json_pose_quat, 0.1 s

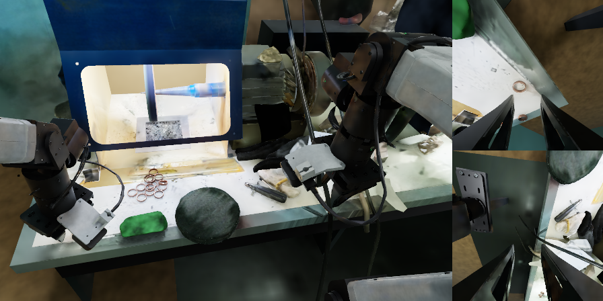R 180 -256 191, 0 -1 -100, 99 17 -1, 44. L 255 229 37, 5 11 -99, -83 56 2, 41. Camera -84 3 549, 72 -18 -67, -16 -98 9
{"right": {"position": [0.180, -0.256, 0.191], "rotation": [0.002, 0.644, 0.765, -0.006], "gripper": 0.044}, "left": {"position": [0.255, 0.229, 0.037], "rotation": [0.048, -0.469, 0.881, 0.037], "gripper": 0.041}}

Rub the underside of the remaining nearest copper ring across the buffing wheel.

{"left": {"position": [0.256, 0.229, 0.038], "rotation": [0.051, -0.470, 0.880, 0.035], "gripper": 0.042}}
